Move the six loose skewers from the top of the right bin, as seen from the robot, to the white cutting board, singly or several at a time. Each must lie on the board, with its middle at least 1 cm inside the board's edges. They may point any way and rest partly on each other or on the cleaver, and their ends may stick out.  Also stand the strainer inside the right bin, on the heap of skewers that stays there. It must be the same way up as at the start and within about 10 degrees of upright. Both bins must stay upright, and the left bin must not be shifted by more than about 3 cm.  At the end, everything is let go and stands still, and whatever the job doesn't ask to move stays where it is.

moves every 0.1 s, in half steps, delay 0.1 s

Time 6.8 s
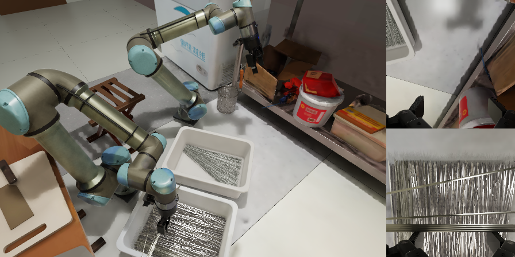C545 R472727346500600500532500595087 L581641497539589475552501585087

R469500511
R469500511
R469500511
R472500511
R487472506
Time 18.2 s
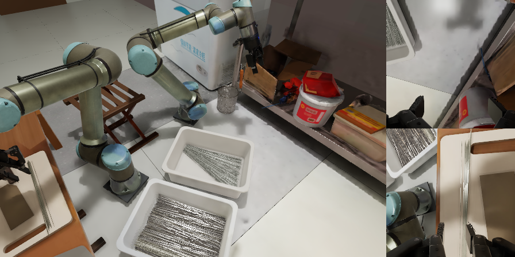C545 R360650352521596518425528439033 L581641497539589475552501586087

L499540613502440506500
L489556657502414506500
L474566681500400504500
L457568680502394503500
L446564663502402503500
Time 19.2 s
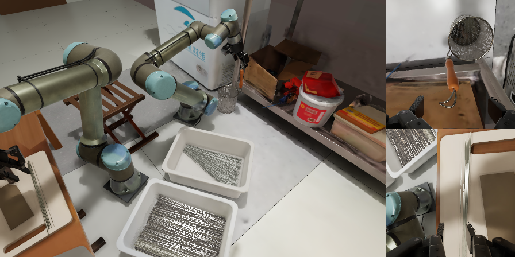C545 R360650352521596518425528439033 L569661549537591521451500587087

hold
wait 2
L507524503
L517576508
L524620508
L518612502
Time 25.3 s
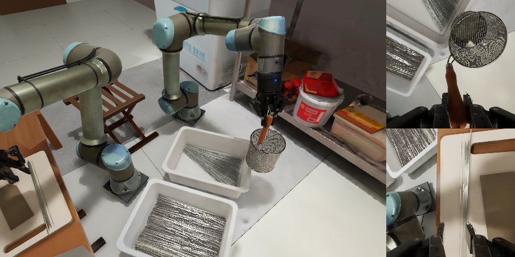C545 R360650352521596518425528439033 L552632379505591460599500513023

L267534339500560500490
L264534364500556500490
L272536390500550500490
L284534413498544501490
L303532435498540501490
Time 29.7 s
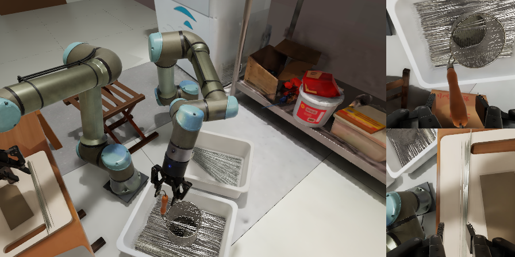C545 R360650352521596518425528439033 L473670340473589465587507450071

L502434503500500500517
L503414505
L506402506
L506402506
L505418504
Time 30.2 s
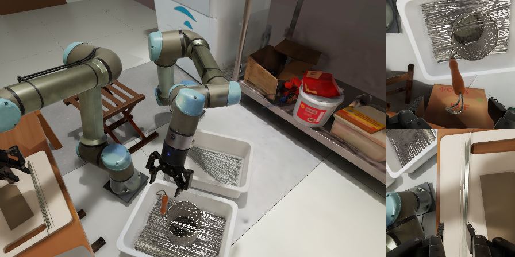C545 R360650352521596518425528439033 L474655341473590465587507450087

L503436505
L502468503
L503486501
hold
hold
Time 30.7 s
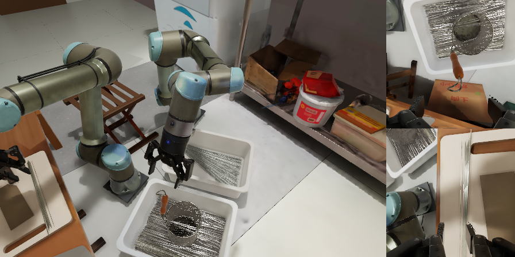C545 R360650352521596518425528439033 L474645341473589465587507450087

hold
hold
hold
hold
hold
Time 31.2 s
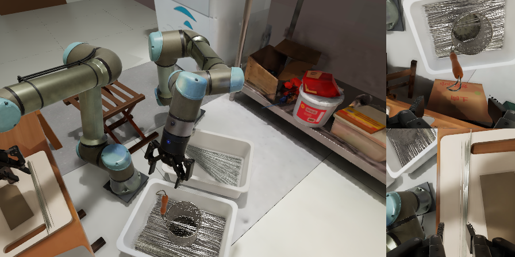C545 R360650352521596518425528439033 L474645341473589465587507450087

hold
hold
hold
hold
hold
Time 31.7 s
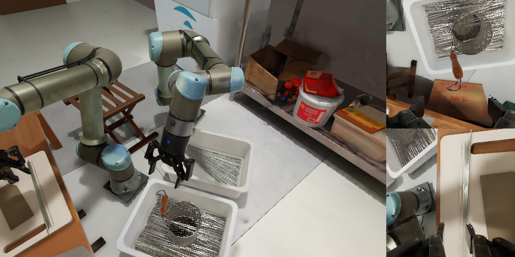C545 R360650352521596518425528439033 L474645341473589465587507450087

done
